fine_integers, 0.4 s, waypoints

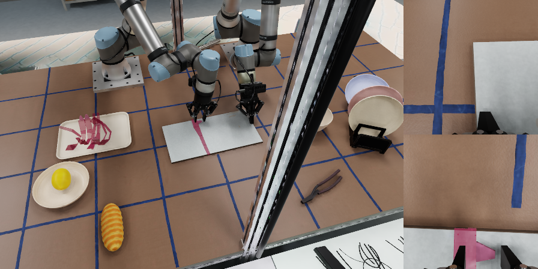R 462 -32 29, 1 -14 -99, -4 99 -14, 36. L 530 189 24, 57 0 -82, 0 -100 1, 0. Camera 1324 -241 918, -65 16 -75, 25 97 0
46220,-3199,2877,-593,31283,-2144,3607,52959,18916,2389,29899,86,9444,0

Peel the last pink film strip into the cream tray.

46177,-4019,2697,-549,31311,-2153,3596,52768,18944,2194,29941,78,9336,15
